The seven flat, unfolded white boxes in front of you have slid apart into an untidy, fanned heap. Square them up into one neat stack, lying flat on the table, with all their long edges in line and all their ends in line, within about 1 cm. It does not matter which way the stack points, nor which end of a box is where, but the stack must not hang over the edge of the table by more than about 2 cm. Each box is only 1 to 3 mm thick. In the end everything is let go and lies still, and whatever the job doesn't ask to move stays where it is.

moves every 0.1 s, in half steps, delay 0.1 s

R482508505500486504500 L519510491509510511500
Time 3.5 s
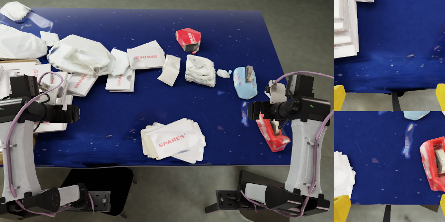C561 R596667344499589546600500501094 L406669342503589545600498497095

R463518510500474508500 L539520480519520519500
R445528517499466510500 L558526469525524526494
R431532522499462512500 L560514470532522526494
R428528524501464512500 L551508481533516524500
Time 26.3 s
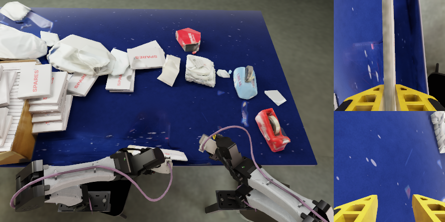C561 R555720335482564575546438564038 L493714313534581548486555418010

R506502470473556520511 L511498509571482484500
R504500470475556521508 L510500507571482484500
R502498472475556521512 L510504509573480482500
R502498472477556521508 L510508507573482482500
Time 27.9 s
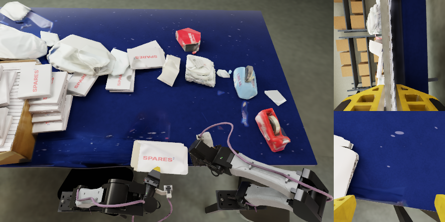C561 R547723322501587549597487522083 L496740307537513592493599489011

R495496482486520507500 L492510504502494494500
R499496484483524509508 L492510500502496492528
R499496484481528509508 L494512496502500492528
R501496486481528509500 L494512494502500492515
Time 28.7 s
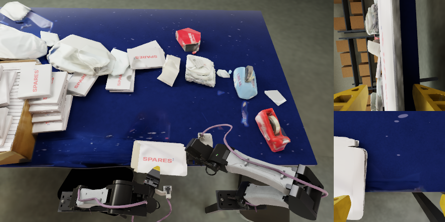C561 R543724318499593538600500502094 L495743307537513592492599489046

R512494499496502496500 L494506498502498494500
R512494499496502494500 L494506498502498494500
R510494499 L494506498502498494500
R506496498 L496502500502498494500
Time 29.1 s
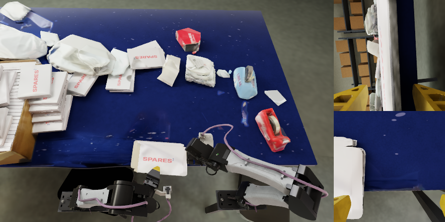C561 R544723318500593537600500500094 L495743307538513592492599489046

R506498498 L496498502502498494500
R504500500 L498496502502498494500
L498496502
L498496502
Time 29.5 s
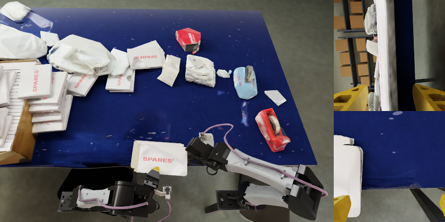C561 R544723318502593536600498500094 L495744307538513592494599488046

hold
hold
hold
R485498491 L489496475498502498506
R471496478 L479496451496504498506
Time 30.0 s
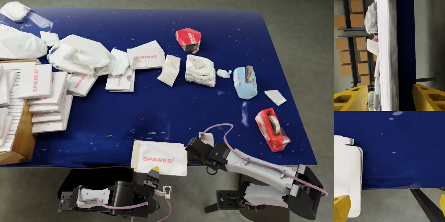C561 R544723318502593536600498500094 L494744307537512592495599489047

R452496463 L468496432496506502509
R441496450 L462494432496504502507
R460498464 L466500462
R470502470502508500500 L438496490495494512506
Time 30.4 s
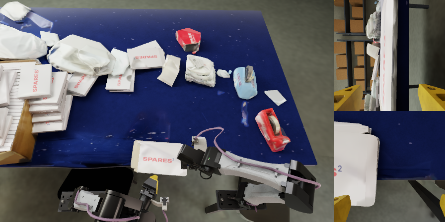C561 R535722312500593535600499504094 L493741295544513589500599485058

R472502472502508500500 L415488509491492515505
R464504468502506498500 L401474510485494515500
R456506463 L397470508483496515506
R458510465502506498500 L391480511481498521506
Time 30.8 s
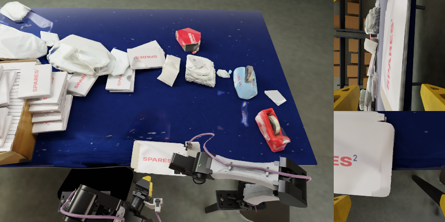C561 R530722308500594535600499502094 L486737294543517589504598479063

R462510466504506498500 L387486515482498525500
R462514468504506498500 L389480519480498527505
R462516468504506498500 L391474521480498527505
R462518470504504498500 L392472524482498527500
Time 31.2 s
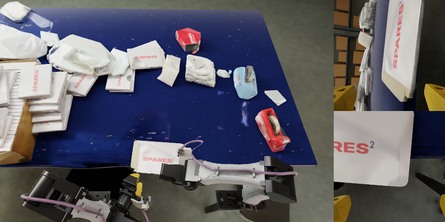C561 R521724302500594535600499502094 L474729294544528585507594465072

R462522472 L394468528482500529506
R460526474 L392468532484500533506
R457526475 L396466534486502535500
R457532475 L400464536486502537506
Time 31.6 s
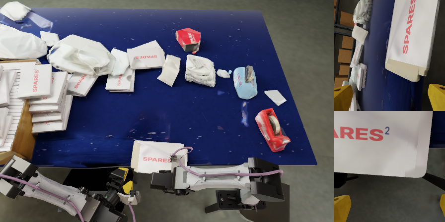C561 R513728297501594535600498501094 L463720296547538580511587452078

R457534477 L408458539486502539506
R459536480 L418452535486506537500
R459540484 L426450534486510537505
R461544486 L436452528484514539505
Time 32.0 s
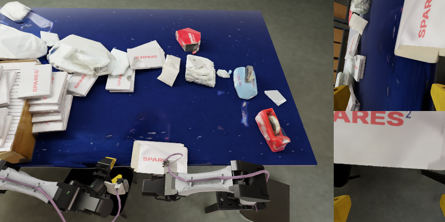C561 R506734293502593535600498501094 L453709302544546577514581443085

R463546488 L447454523480518535500
R464558496 L465462510474526529506
R462570506 L484470499469534522506
R473562512 L509486483473540514500
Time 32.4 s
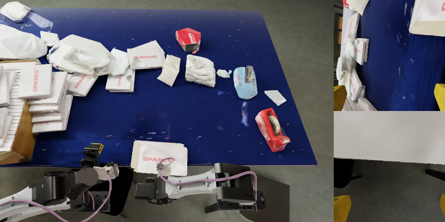C561 R501740292502593535600498500094 L443700310532556576513577438091

R483550517 L528496472481542509500
R492524526 L534508464488540507500
R498512534 L520504471494528504500
R504510538 L507502478496518504500
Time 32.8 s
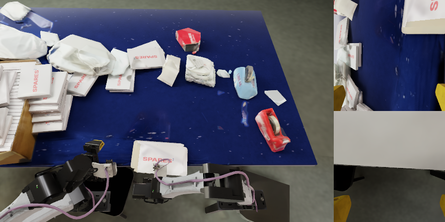C561 R497748293501593536600500499094 L443698311535565568504571430094

R508510537502498496500 L501500484496512502500
R510510535502496494500 L499500486496508502500
R510510535502496494500 L497498490
R510510533502494494500 L496500494
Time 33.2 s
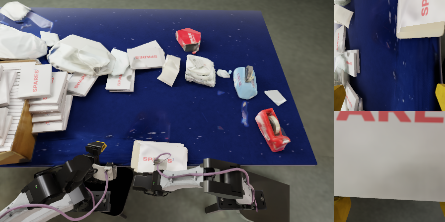C561 R496748300500593536600501498094 L444698308540566564498570429094

R508510533502494494500 L496502498
R508510535502494494500
R508510537502496494500
R508510539502496494500
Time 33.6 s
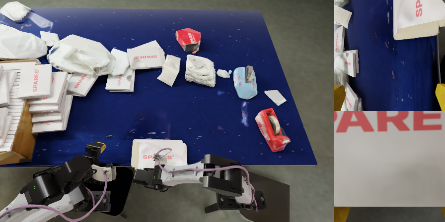C561 R496748305500593536600501499094 L444699308540567563497570428094

R506510538502496496500
R506510532502496496500
R504510528500496496500
R504508492500496494500
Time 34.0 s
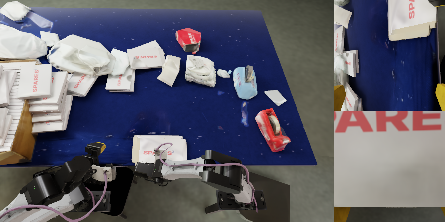C561 R497748310500593536600501499094 L444699308540567563497570428094

R505506458
R517484447
R531464446
R556444463
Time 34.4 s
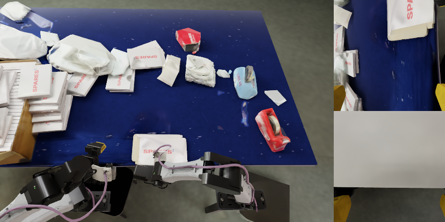C561 R496748306500593536600500501094 L444699308540567563497570428094

R573426478
R581424483
R585432487
R591442491502500494500
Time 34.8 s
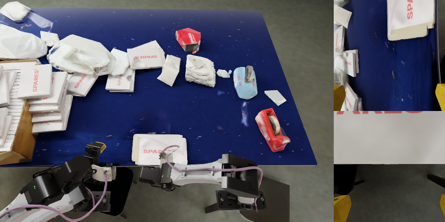C561 R504737303498593536600502500094 L444699308540567563497570428094

R595446494502500492500
R596446498502500492500
R594446504502500492500
R598450506501500490500
